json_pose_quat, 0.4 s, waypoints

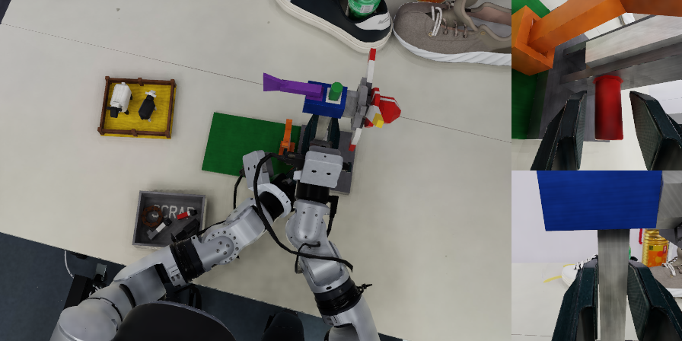R 408 -74 210, 97 10 20, 10 -99 -2, 18. L 374 -75 53, 85 -44 -30, 5 -49 87, 32. Camera 79 -60 947, 28 8 -96, 27 -96 0
{"right": {"position": [0.408, -0.074, 0.210], "rotation": [0.048, -0.632, -0.024, -0.774], "gripper": 0.018}, "left": {"position": [0.374, -0.075, 0.053], "rotation": [0.429, 0.761, 0.263, 0.408], "gripper": 0.032}}

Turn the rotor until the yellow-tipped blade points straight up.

{"right": {"position": [0.397, -0.076, 0.209], "rotation": [0.048, -0.629, -0.025, -0.775], "gripper": 0.036}, "left": {"position": [0.343, -0.051, 0.067], "rotation": [0.425, 0.764, 0.260, 0.410], "gripper": 0.034}}
